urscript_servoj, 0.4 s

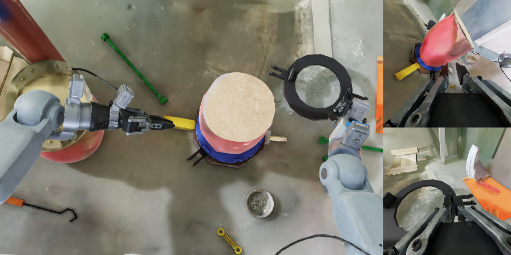R joints -57 63 -3 66 45 4 21, 574 -316 99, 85 -13 -50, -16 -99 -2, 7. L joints 60 -43 -1 -77 -54 28 60, 369 137 231, 17 -92 -34, -53 -38 76, 18. Camera 133 39 1247, 23 4 -97, 18 -98 0
servoj([-0.9868, 1.0986, -0.0551, 1.1554, 0.7802, 0.0773, 0.3752]) # right
rq_move(237) # right
servoj([1.0431, -0.7421, -0.0227, -1.3439, -0.9378, 0.4910, 1.0433]) # left
rq_move(209) # left

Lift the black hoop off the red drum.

servoj([-0.9396, 1.1837, -0.0737, 0.9458, 0.7461, 0.1936, 0.3523]) # right
rq_move(255) # right
servoj([1.1706, -0.7321, -0.0506, -1.4030, -1.1507, 0.4744, 0.9570]) # left
rq_move(211) # left
